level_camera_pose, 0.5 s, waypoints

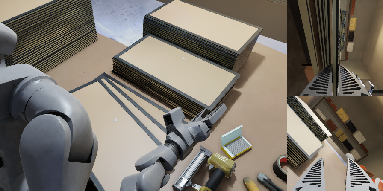R 248 646 536, 67 13 73, 53 -77 -36, 72. L -287 859 547, 86 0 51, 0 -100 0, 15. Camera 921, 0 73 68, 100 0 0
R562661384567513573553423464072 L428715387586500551500400500015

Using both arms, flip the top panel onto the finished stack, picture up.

R562661384568512573553423464072 L431690394586500551500400500000
